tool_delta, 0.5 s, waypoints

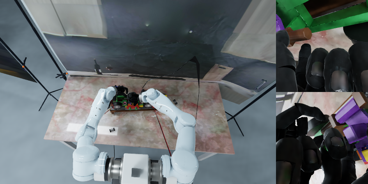R -49 1122 651, -4 86 50, 100 3 3, 25, tips -30 -124 201, -5 -158 189, -6 -127 125, 12 -123 117, 18 -112 91. L -100 1113 688, 70 70 -16, -4 27 96, 27, tips -9 129 210, 8 153 199, 4 121 123, 13 120 110, 29 119 94. Camera 1274, 0 84 54, 100 0 0

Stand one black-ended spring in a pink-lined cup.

R519530443504497524517t494506500i495493504m500500500 L514436441483539527514t494495502i496507504l500500500
